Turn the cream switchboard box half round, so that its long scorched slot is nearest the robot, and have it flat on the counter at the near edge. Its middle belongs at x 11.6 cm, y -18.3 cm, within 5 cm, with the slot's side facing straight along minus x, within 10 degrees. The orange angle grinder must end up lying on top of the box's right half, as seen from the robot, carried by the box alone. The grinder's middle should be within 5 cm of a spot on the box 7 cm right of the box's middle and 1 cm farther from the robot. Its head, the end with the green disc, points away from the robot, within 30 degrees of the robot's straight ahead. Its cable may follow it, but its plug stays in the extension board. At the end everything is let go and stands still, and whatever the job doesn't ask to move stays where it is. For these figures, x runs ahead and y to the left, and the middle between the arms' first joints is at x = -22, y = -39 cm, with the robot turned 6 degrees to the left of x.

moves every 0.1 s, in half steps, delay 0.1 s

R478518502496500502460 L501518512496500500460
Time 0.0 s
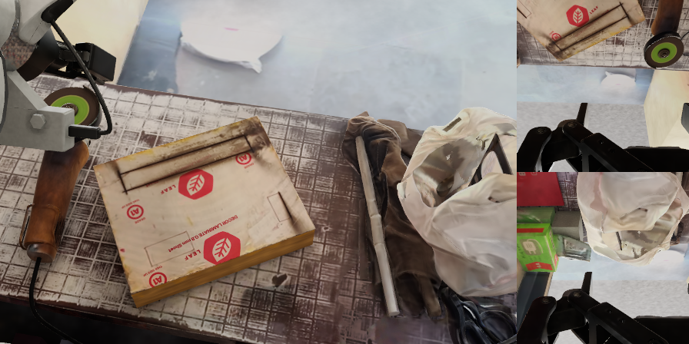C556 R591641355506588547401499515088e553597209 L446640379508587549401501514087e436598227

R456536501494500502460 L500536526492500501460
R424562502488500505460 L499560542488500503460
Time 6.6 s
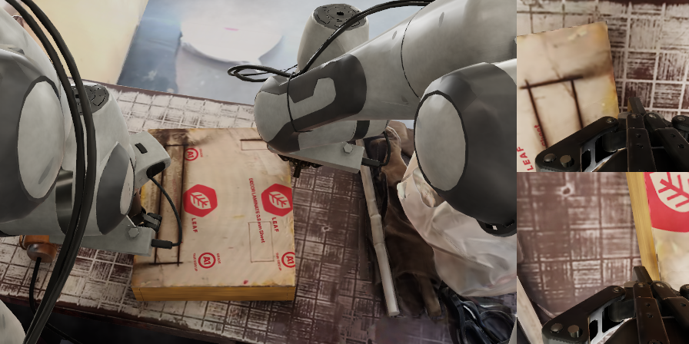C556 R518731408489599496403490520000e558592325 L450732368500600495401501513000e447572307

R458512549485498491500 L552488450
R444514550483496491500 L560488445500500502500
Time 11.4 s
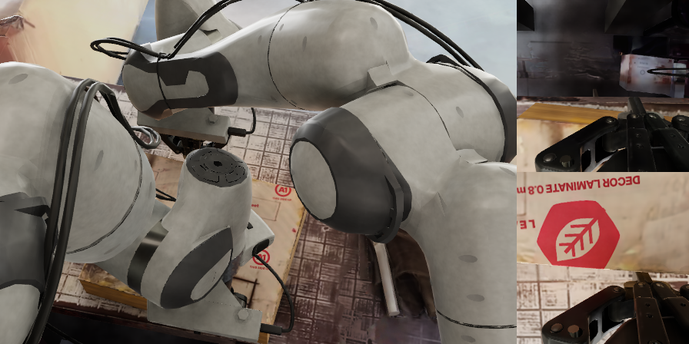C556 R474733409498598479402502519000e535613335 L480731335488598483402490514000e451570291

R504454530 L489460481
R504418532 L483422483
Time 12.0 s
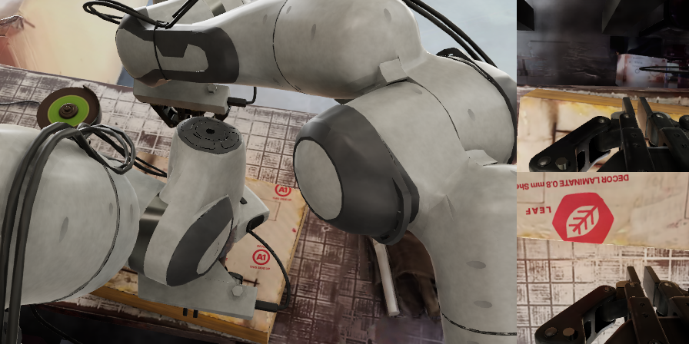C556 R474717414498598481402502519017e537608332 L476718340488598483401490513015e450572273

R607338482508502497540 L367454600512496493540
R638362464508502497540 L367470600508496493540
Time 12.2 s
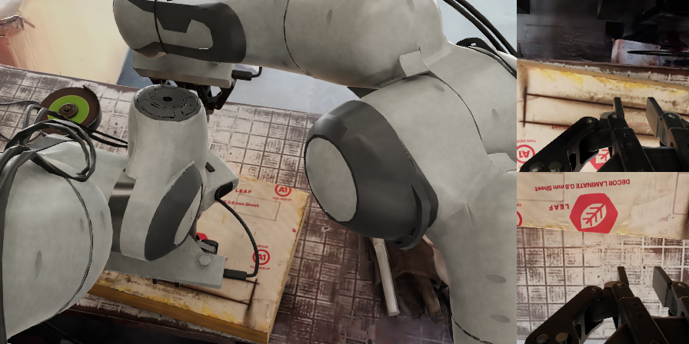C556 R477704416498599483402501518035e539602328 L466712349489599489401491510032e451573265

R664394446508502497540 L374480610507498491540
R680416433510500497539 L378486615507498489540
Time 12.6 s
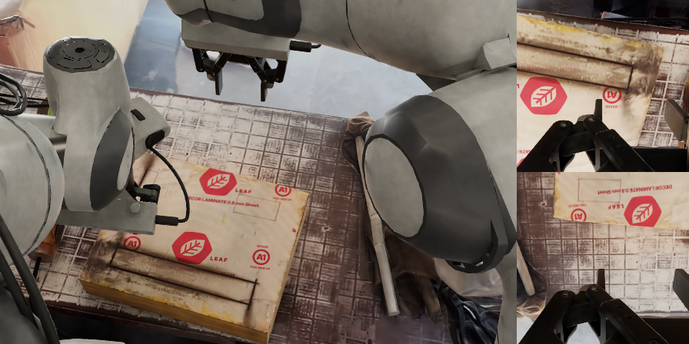C556 R495688413499599486402502519066e547588318 L449706364492600496401492506062e453573269

R677440427516502499513 L387504621505500490517
R671442429518500499500 L389508621505500490508
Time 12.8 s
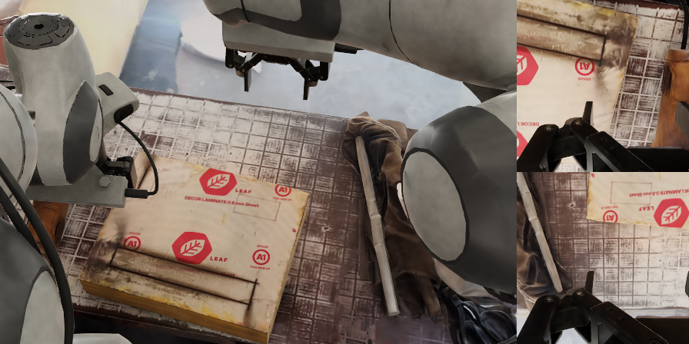C556 R508683409499599488402502519084e552582310 L439704373493600500400493504079e452571276

R654446434518500501500 L400512610503500490500
R640448440516500501500 L407514601503500490500
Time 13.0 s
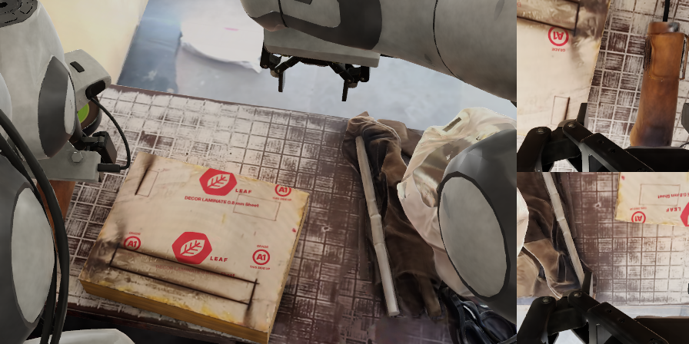C556 R524678404500600492402501519088e557576298 L428703385496600504400496502087e449570286

R621456449514500501500 L422516586501502492500
R605460458514500499500 L433514575501502492500
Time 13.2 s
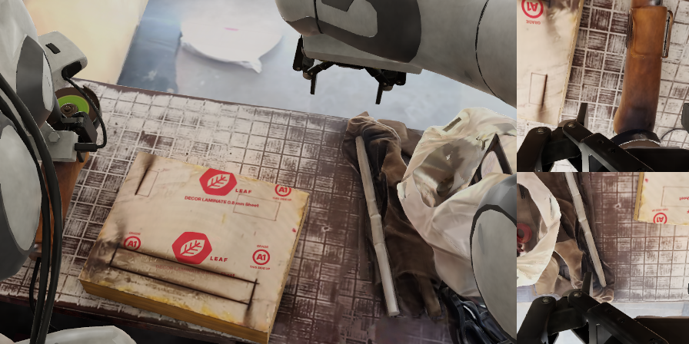C556 R534674400500600495402501519088e559573290 L421702393497600506400497501087e446570293

R568474473512500499500 L462516549499502492500
R537486485510500499500 L484516525497502492500
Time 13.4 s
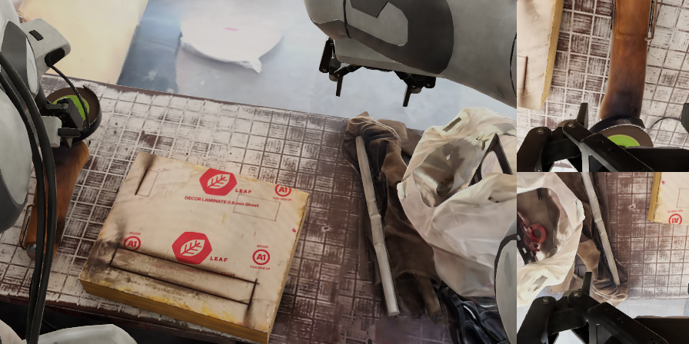C556 R542671396500600497402500520088e561572284 L415702398497600508400497500087e443571299

R516494495508498499500 L501516508498502494500
R506498502 L508514497498504494500
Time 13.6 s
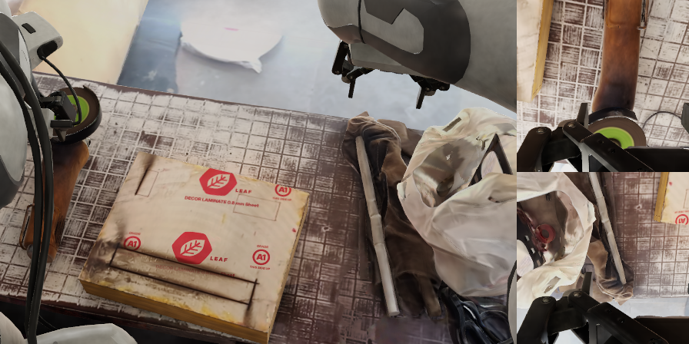C556 R545670395500600498402500520088e562571281 L413703401497600508400497500087e442571301

R504498506 L510512493498504494500
R505496508 L509512491498504494500
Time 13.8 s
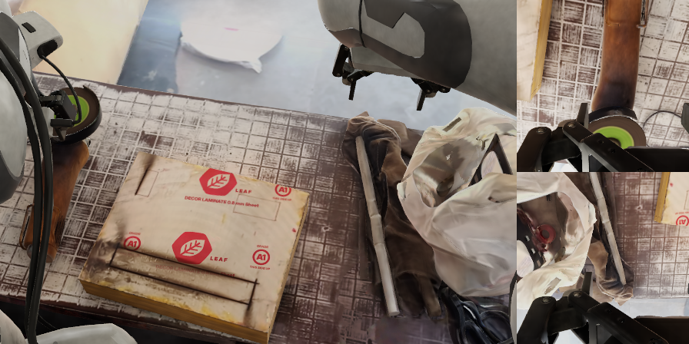C556 R545670394500600498402500519088e562571281 L413703401498600508400498500087e442571302

R504496506 L509510491498502494500
R504496504 L507508491
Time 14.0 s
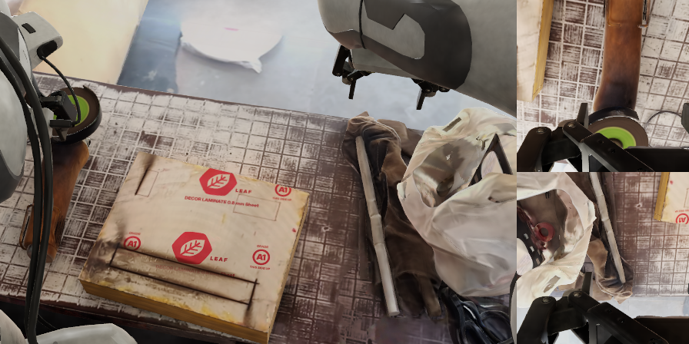C556 R545670395499600499402500519088e562571281 L414703401499600508400499501087e442571302

R504496500 L506506494
R502498500 L504502494
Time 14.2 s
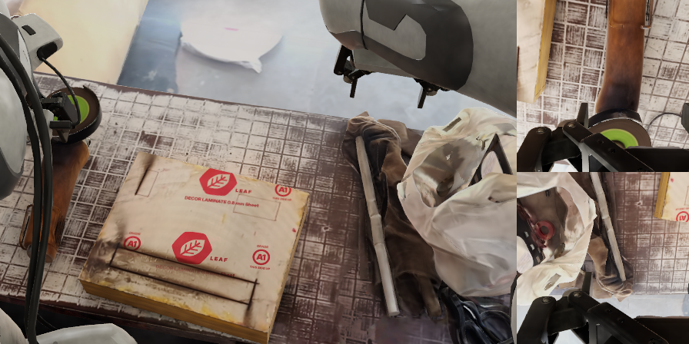C556 R545670395499600500402499519088e562571280 L414704401500600507400500501087e441572303

L502500494
L502498496
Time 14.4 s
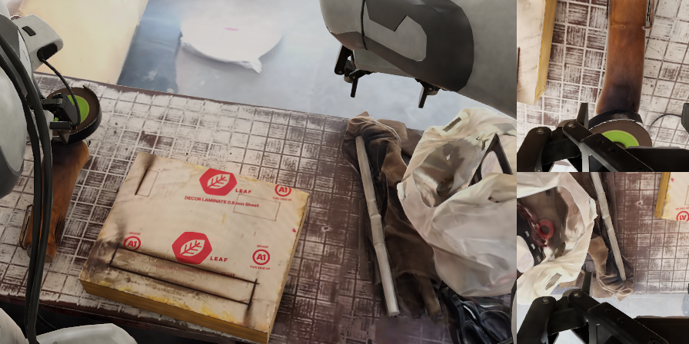C556 R545670395500600501402499519088e562571280 L414704401500600507400500502087e441572303

L502498496
L502498496
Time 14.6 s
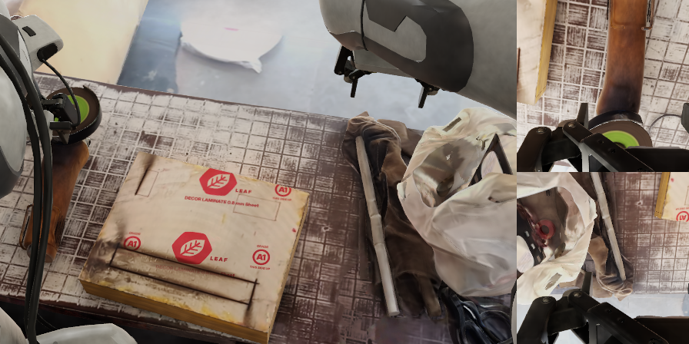C556 R545670395500600501402499519088e561571280 L414705401500600507400500502087e441572303

L500498496
L500498498
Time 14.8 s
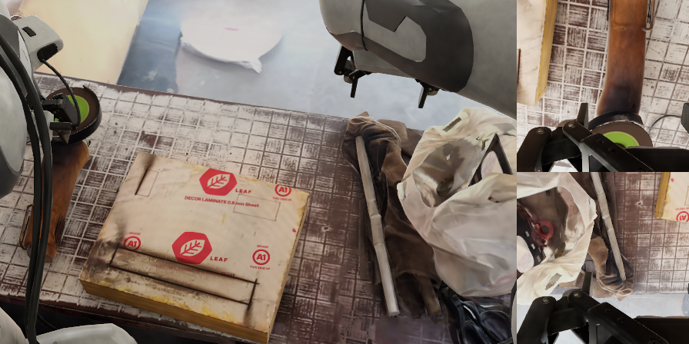C556 R545670395500600501402499519088e561571280 L414705400501600507400500502087e441572303

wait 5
L500530500
L500564502500504500500
L498600506
L497630512
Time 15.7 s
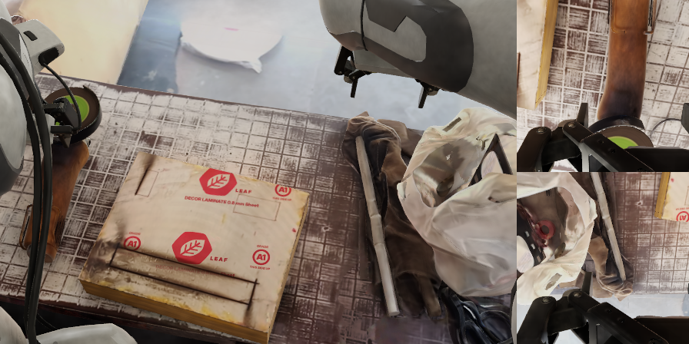C556 R545670395500600501402499519088e561571280 L415706400501600506400501502087e441572304

L497632516
L497622518
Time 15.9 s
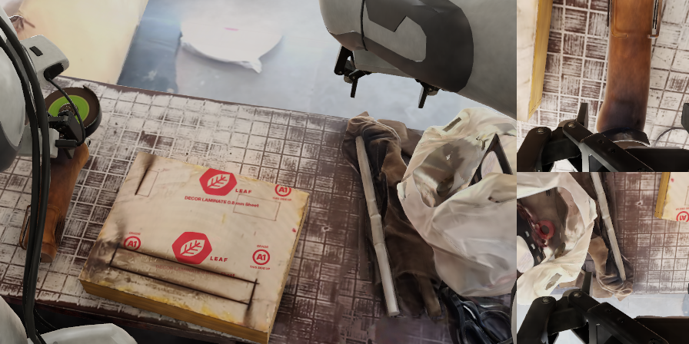C556 R545670395500600501402499519088e561571280 L414715399501600506400501503087e439574310

L499602520
L500582524
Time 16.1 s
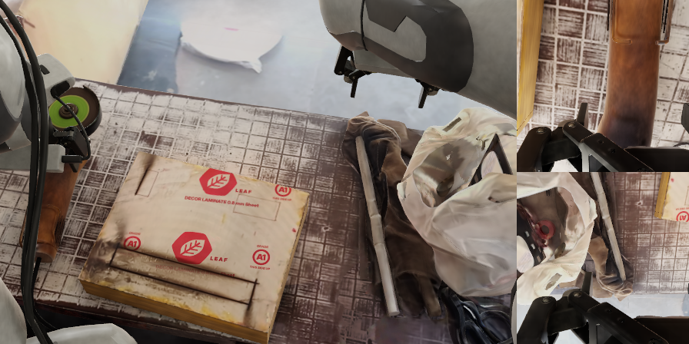C556 R545670395500600501402499519088e561571280 L414724399501600505400501503087e437576317

L500566526
L502558528
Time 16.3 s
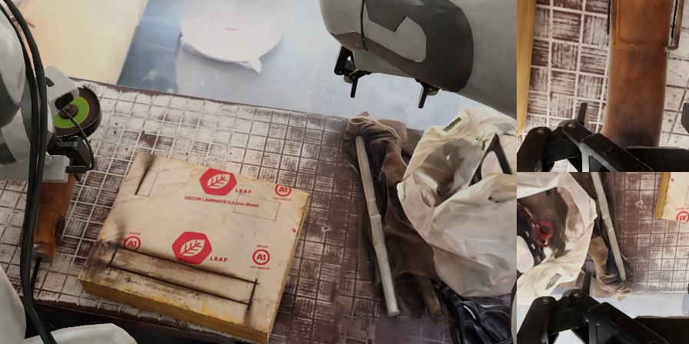C556 R545670395500600501402499519088e561571280 L414729399501600505400501503087e435578322

L504552528
L506546526
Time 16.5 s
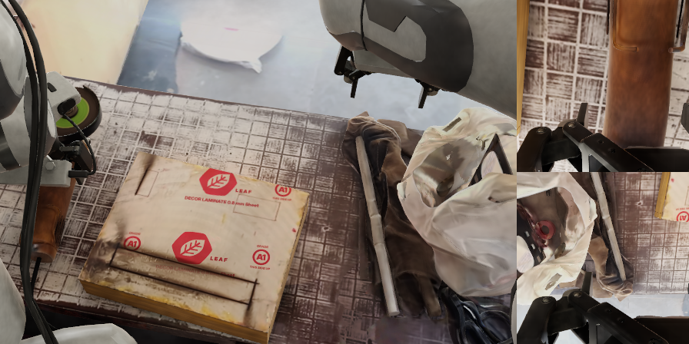C556 R545670395500600500402500519088e561571280 L414732399501600505400501503087e434580325

L508538523
L508532523
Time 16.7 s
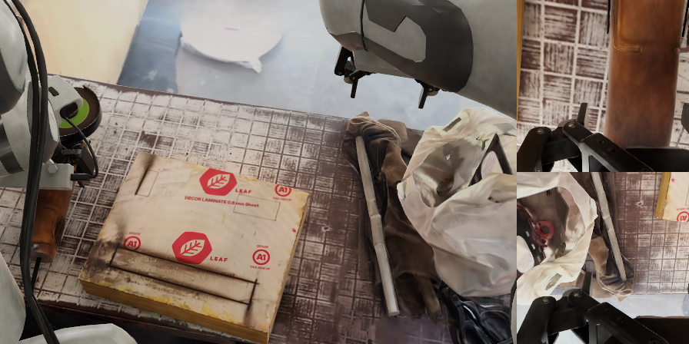C556 R545670395500600500402500519088e561571280 L414734399501600505400501503087e434581326

L508524521
L506518522
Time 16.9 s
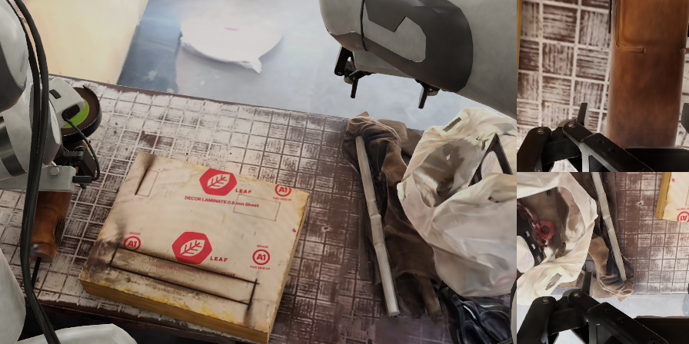C556 R545670395500600500402500519088e561571280 L415736400501600505400501503087e433582328

L506514522504500502460
L503512520504500502460
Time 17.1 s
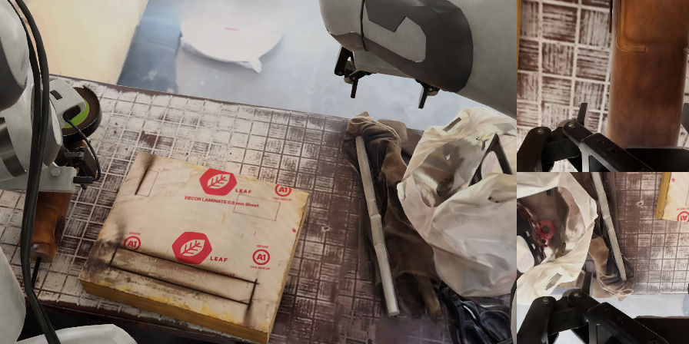C556 R545670395500600500402500519088e561571280 L415737400501600505400501503086e433582328

L503512520504500502460
L503512518504500502460
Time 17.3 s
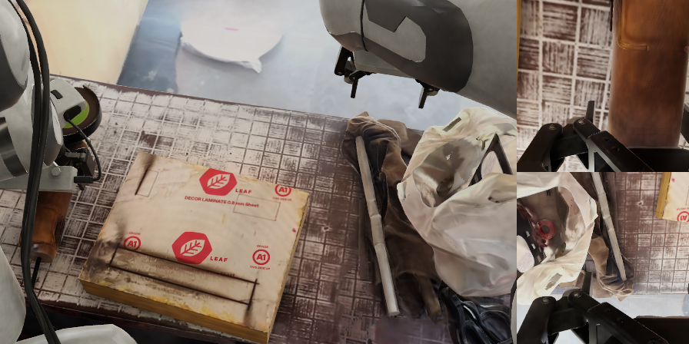C556 R545670395500600500402500519088e561571280 L415737400501600505400501503075e433582329

L501512514502498500460e497510516
L501512514502498500460
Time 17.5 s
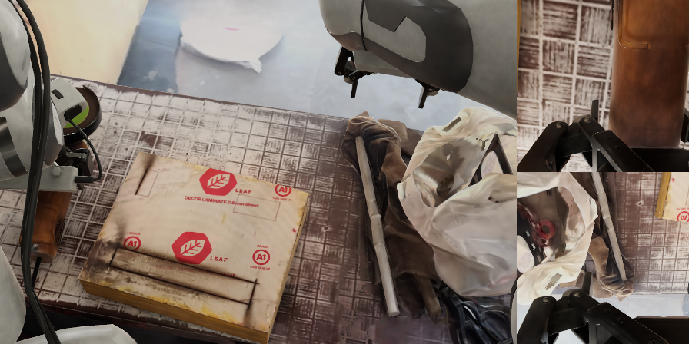C556 R545670395500600501402500519088e561571280 L415737400501600505400501504068e433582329

L501512514502498500460
L501512514
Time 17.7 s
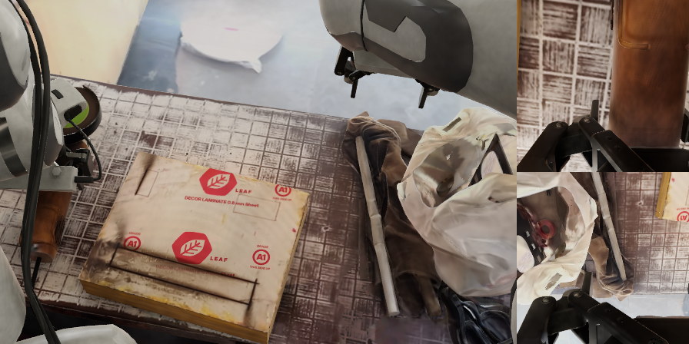C556 R545670395500600501402500519088e561571280 L415737400501600505400501503068e433582329

L501512514
L501512514
L501512514
L501494514
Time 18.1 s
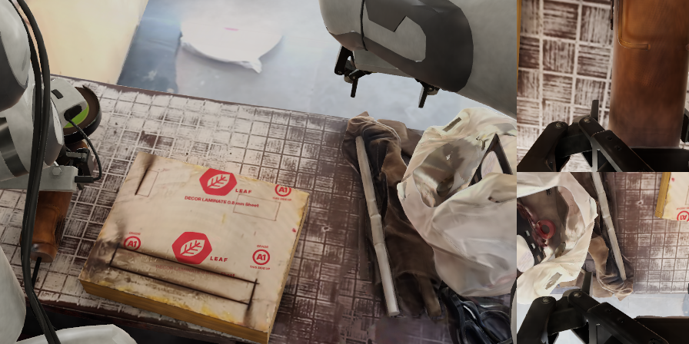C556 R545670395500600501402500519088e561571280 L415737400501600506400501503068e433582329

L501478514
L501446514
L501414514
L501382514
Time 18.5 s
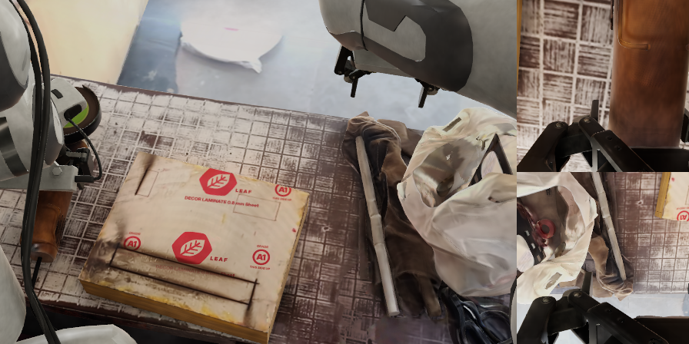C556 R545670395500600501402500519088e561571280 L415737400501600505400501503068e433582329

L499348514
L497332516506500504490
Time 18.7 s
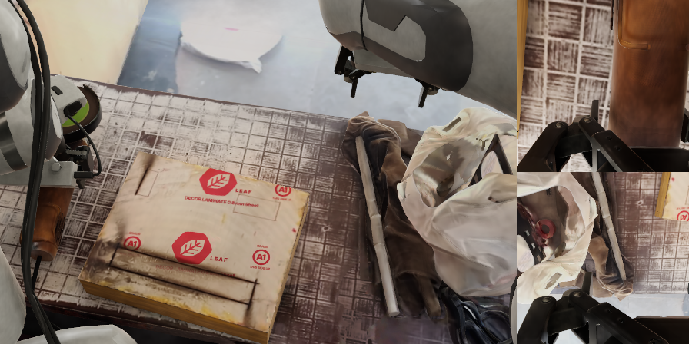C556 R545670395500600501402500519088e561571280 L416735400502600503400502503068e434581327

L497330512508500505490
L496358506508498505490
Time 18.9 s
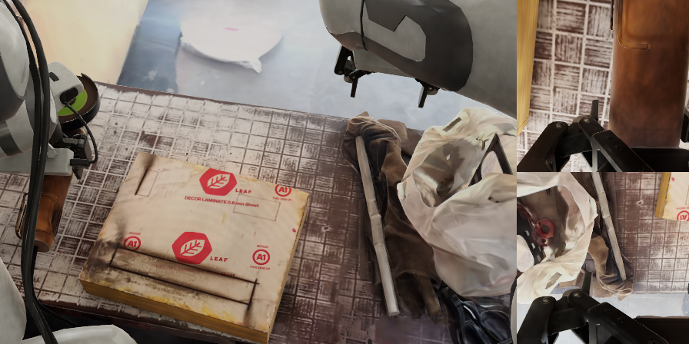C556 R545670395500600501402500519088e561571280 L416728402502600503400502504068e436578322

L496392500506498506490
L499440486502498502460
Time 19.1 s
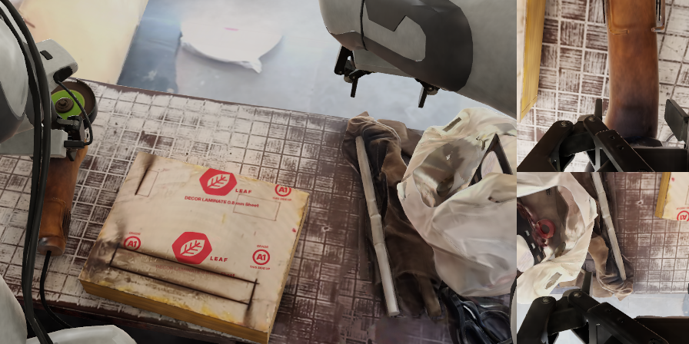C556 R545670395500600501402500519088e561571280 L415717405501600507400501504057e438575316

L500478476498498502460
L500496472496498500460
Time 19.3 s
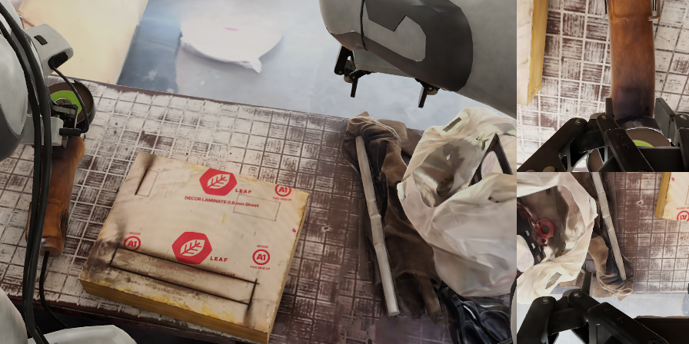C556 R545670395500600501402500519088e561571280 L415712406501600509400501504041e439574312

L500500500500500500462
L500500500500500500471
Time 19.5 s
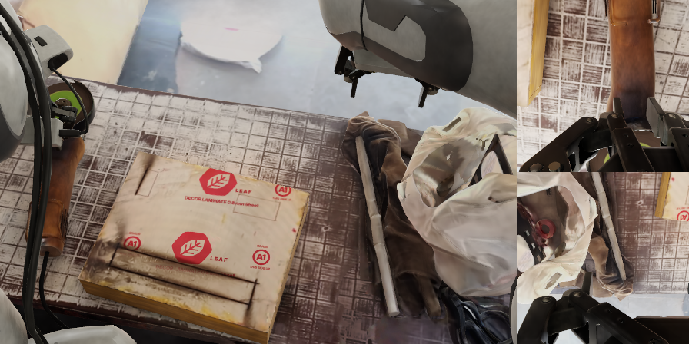C556 R545670395500600501402500519088e561571280 L415713405501600508400501504029e439574312

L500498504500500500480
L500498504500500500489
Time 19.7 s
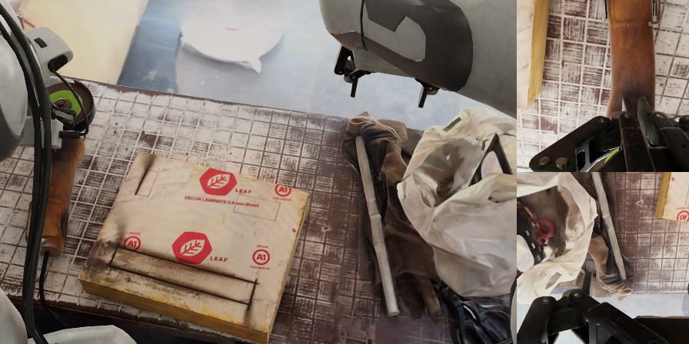C556 R545670395500600501402500519088e561571280 L415713404501600508400501504006e439574312

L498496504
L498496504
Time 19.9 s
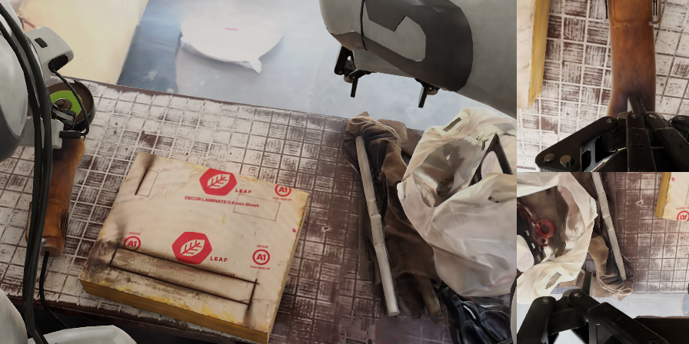C556 R545670395500600501402500519088e561571280 L415713404501600508400501504000e439574312

L498496504
L496478500500494500540
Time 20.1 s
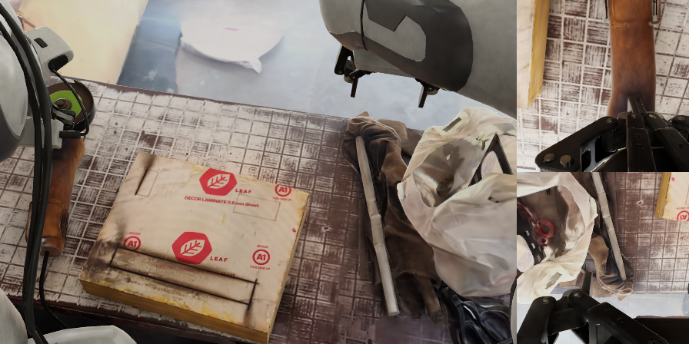C556 R545670395500600501402500519088e561571280 L415713404501600508400501504000e439574312

L494460496500488500540
L491444493498482502540
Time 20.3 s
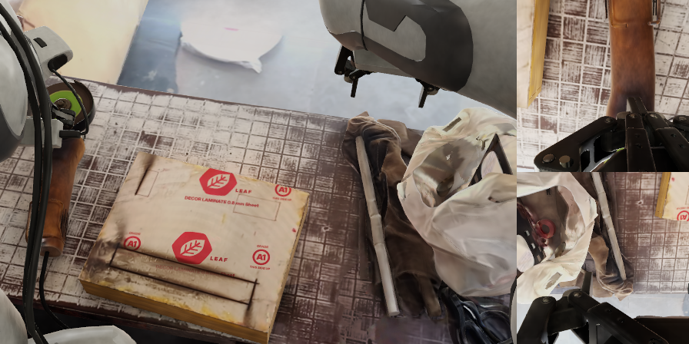C556 R545670395500600501402500519088e561571280 L415712405501600508400501503006e439574311

L491434489498480502540
L493446490498486502540
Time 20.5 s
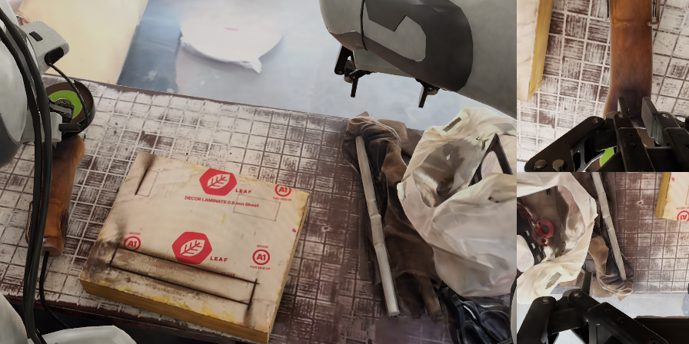C556 R545670395500600501402500519088e561571280 L415709404501600508400501498023e440573309

L493464490498492504540
L493480492498496504540
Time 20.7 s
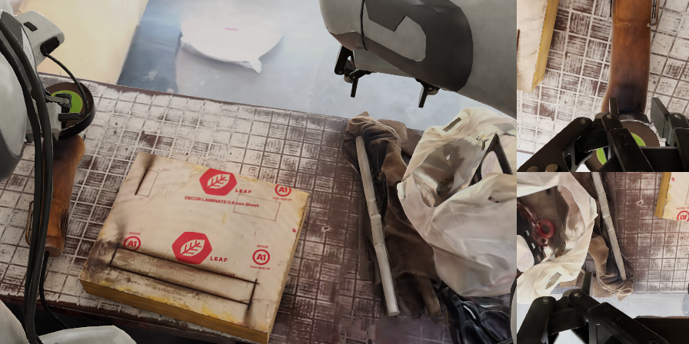C556 R545670395500600501402500519088e561571280 L415705404501600508400502494040e440572306

L495492492498500504540
L496496494498500502534
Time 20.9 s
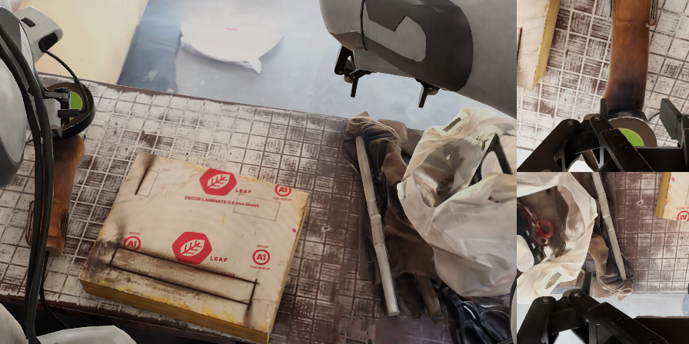C556 R545670395500600501402500519088e561571280 L414704404501600508400501493057e441572305

L496496494498500502525
L496496494498500502517
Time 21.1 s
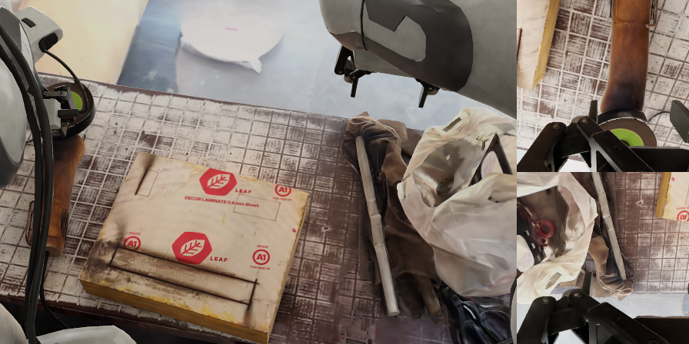C556 R545670395500600501402500519088e561571280 L414704404501600508400501493070e441572305

L496496496500500502508
L498496498
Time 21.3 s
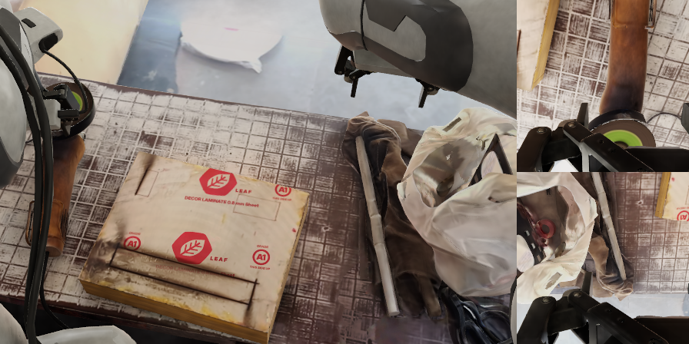C556 R545670395500600501402500519088e561571280 L414704403500600507400501493087e441572305

L498496498
hold
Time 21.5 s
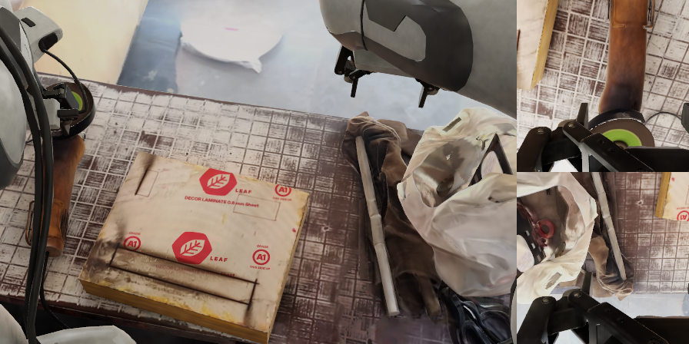C556 R545670395500600501402500519088e561571280 L414704404500600507400500493087e441572305

hold
hold
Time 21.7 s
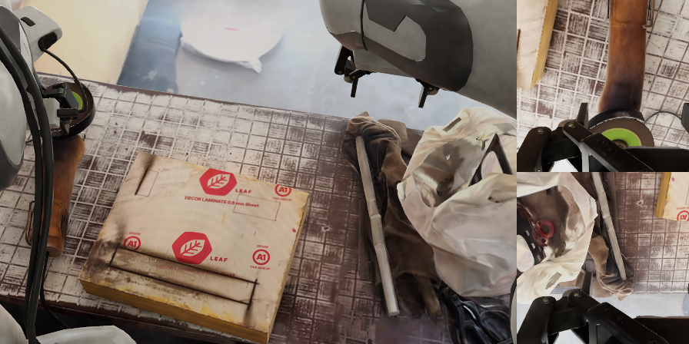C556 R545670395500600501402500519088e561571280 L414703404500600507400500493087e441572305

hold
hold
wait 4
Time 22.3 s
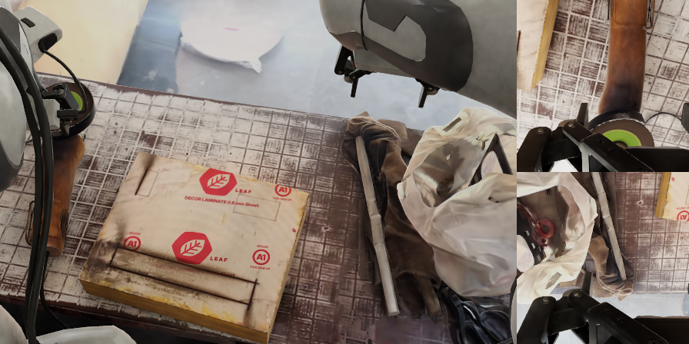C556 R545670395500600501402500519088e561571280 L414704403500600507400500493087e441572305

hold
L498536502
L496572504
L495608508
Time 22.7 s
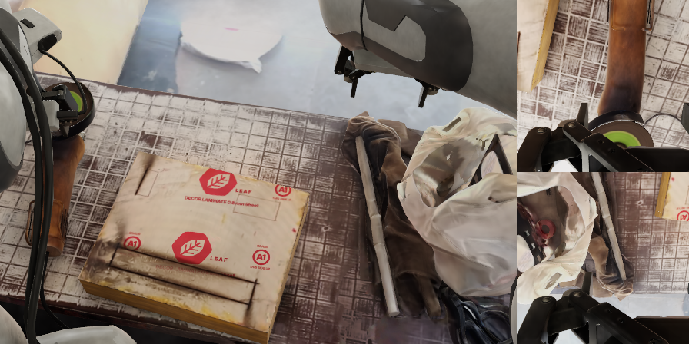C556 R545670395500600501402500519088e561571280 L414705403500600507400500493087e441572305

L495634516
L495634520
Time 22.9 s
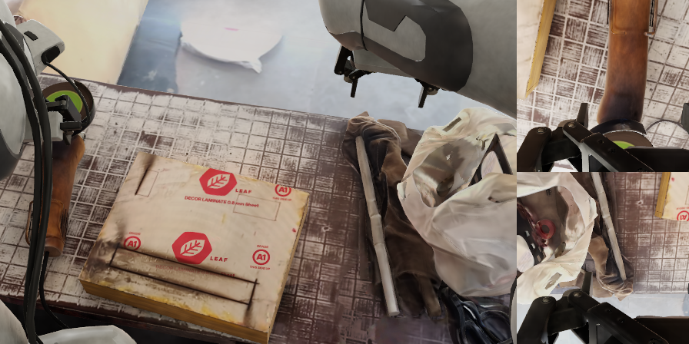C556 R545670395500600501402500519088e561571280 L414711402499600507400500493087e440573309

L496624524
L496602524
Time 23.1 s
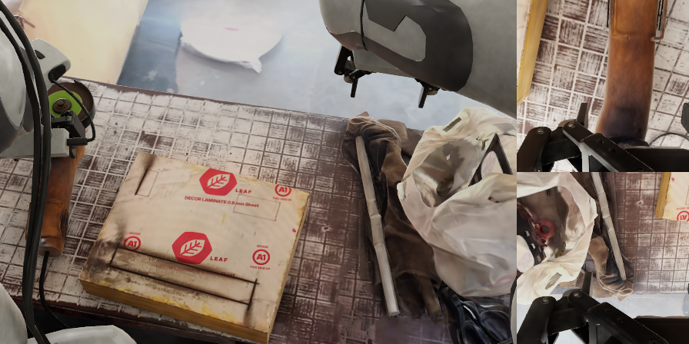C556 R545670395500600500402500519088e561571280 L414720402499600507400500492087e438575315

L496586528
L498570530
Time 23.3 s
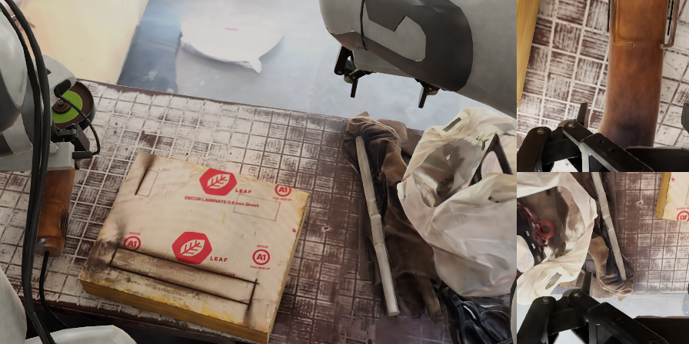C556 R545670395500600500402500519088e561571280 L414727401499600506400500492087e436578321

L500562532
L502554530
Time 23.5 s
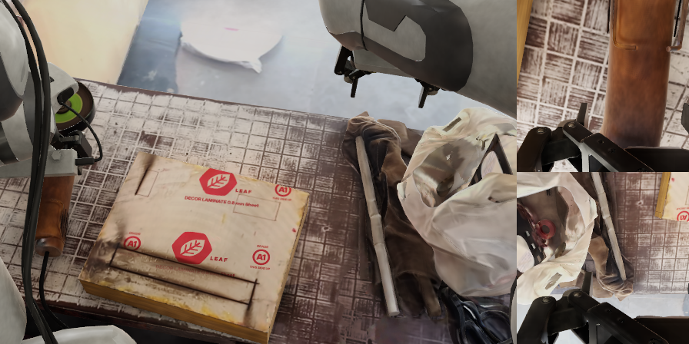C556 R545670395500600500402500519088e561571280 L413731402499600506400500492087e435580324

L504550530
L506542528
